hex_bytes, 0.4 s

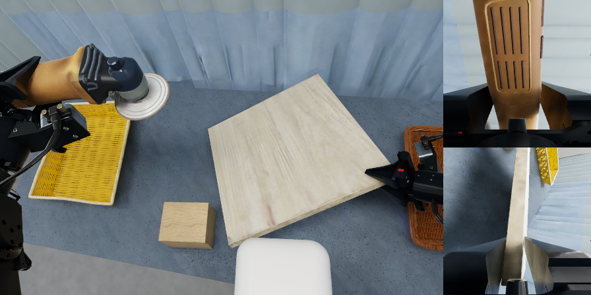R 199 652 234, -73 52 45, -39 -85 35, 19. L -312 317 295, 22 2 98, 0 -100 2, 49. Camera 881, -15 88 44, 99 17 0

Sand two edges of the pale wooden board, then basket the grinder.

8017FF80980D7FC804FFF800800800800800800ED6
